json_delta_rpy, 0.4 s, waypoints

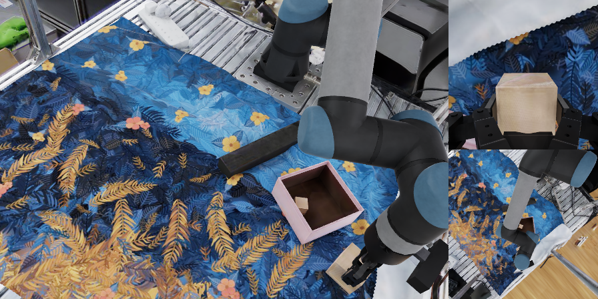R 520 386 108, 0 0 -100, 97 -25 0, 57. Camera 913 215 776, -57 -22 -79, -51 85 13

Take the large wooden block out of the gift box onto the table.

{"arm": {"position": {"x": -0.9, "y": -1.0, "z": -25.1}, "rotation": {"roll": -0.1, "pitch": 0.1, "yaw": 0.1}, "grip": 0.19}}
